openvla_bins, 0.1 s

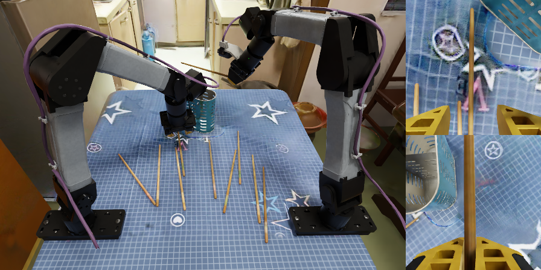R 103 -185 823, -40 47 79, 56 -55 62, 5. L -79 -11 803, -3 47 88, 98 -15 12, 36. Camera 582, 0 -76 -65

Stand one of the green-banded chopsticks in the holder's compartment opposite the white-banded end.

129 127 131 129 127 128 0 128 128 128 128 128 128 100
